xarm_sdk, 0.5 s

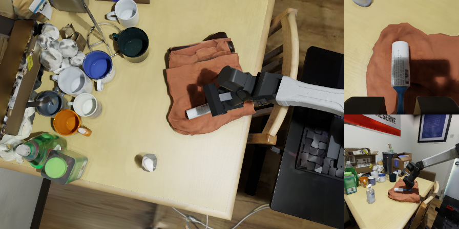R 455 -10 85, 44 28 -85, 52 -85 -1, 8. Camera 577 186 1150, 3 -11 -99, -97 -25 0
arm.set_servo_cartesian([454.7, -9.7, 84.8, -179.2, -31.5, 31.1])
arm.set_gripper_position(91)

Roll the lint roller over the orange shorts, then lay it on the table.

arm.set_servo_cartesian([453.7, -16.6, 86.6, -179.1, -31.6, 30.6])
arm.set_gripper_position(0)
